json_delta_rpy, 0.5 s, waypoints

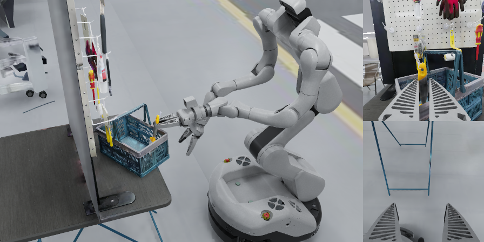R 441 -229 -170, 51 1 -86, -2 -100 -2, 119. L 661 -11 188, 100 3 -6, 2 -100 -5, 21. Base. Camera 1115 1548 1315, -29 -77 -56, -94 35 0

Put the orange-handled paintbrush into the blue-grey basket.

{"left": {"position": {"x": 0.3, "y": 0.3, "z": 0.4}, "grip": 0.48}, "base": {"forward": -0.1, "left": 0.0, "turn_left": 0.0}}
